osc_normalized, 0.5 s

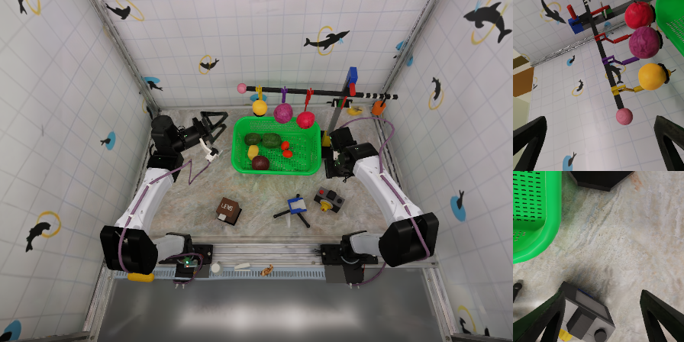R 271 -271 159, 35 -13 -93, 2 -99 14, 60. L 339 132 364, 54 -84 -2, 31 22 -93, 88. Camera -177 1 945, 50 4 -87, 1 -100 -4

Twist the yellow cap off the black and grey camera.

[-0.074, 0.067, -0.017, -0.149, 0.061, 0.358, -0.26, -0.322, 0.016, -0.219, 0.128, 0.297, 0.212, -0.83]
